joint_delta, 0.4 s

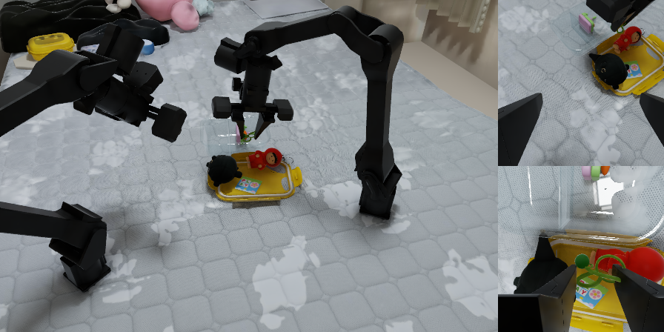R joints -13 99 74 -60 -5 48, 244 -85 95, 2 13 -99, -14 -98 -13, 28. L joints 6 48 53 -52 -1 0, 164 126 216, 45 -50 -74, -75 -67 -1, 86. Camera -574 164 680, 75 -23 -62, -29 -96 0

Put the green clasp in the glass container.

R422565560534463467495 L500500500500500500501
